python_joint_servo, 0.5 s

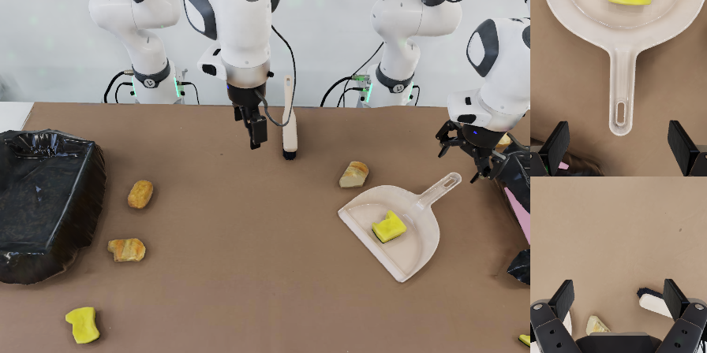R joints 4 4 31 -104 -2 108 104, 476 -71 230, -1 0 -100, -92 -40 1, 88. L joints -6 -8 3 -126 0 119 55, 510 410 160, -1 -1 -100, -81 -59 1, 87. Camera 1075 -42 880, -60 1 -80, 0 100 2
right.servo_j([0.066, 0.065, 0.540, -1.823, -0.035, 1.889, 1.812])
right.gripper.move(0.088)
left.servo_j([-0.106, -0.132, 0.046, -2.194, -0.008, 2.082, 0.957])
left.gripper.move(0.087)

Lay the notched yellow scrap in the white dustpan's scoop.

left.servo_j([-0.115, -0.132, 0.050, -2.198, 0.001, 2.088, 0.951])
left.gripper.move(0.088)
